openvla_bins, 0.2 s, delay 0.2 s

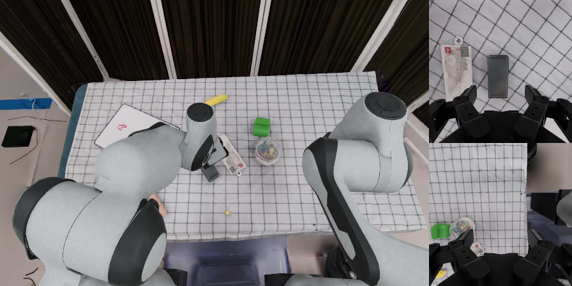R 308 73 791, 3 43 90, -4 90 -42, 85. L -33 61 1035, 1 44 90, -84 49 -23, 75. Camera 1077, -2 -43 -90

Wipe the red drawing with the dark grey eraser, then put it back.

128 128 128 128 128 128 255 128 128 128 128 128 128 224
